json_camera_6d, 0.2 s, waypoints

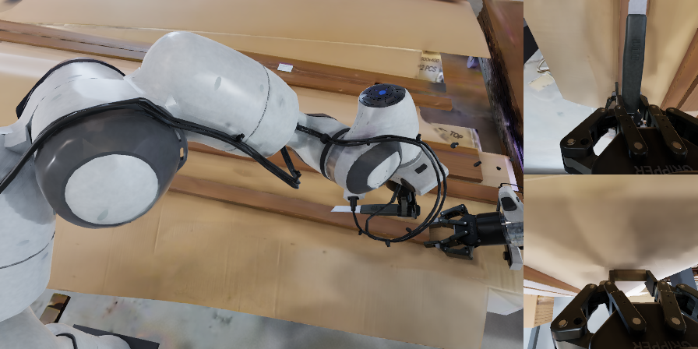R 426 155 857, -74 22 64, -24 80 -55, 49. L 336 77 754, 43 60 68, 28 -80 53, 28. Camera 812, -1 -58 -82
{"right": {"position": [0.426, 0.155, 0.857], "rotation": [0.631, 0.561, 0.536, -0.243, 0.798, -0.551], "gripper": 0.049}, "left": {"position": [0.336, 0.077, 0.754], "rotation": [-0.859, 0.042, 0.510, 0.277, -0.800, 0.533], "gripper": 0.028}}

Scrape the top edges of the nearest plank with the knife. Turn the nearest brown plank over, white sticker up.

{"right": {"position": [0.425, 0.158, 0.859], "rotation": [0.629, 0.565, 0.534, -0.244, 0.796, -0.554], "gripper": 0.009}, "left": {"position": [0.332, 0.097, 0.750], "rotation": [-0.769, -0.142, 0.623, 0.485, -0.765, 0.423], "gripper": 0.000}}
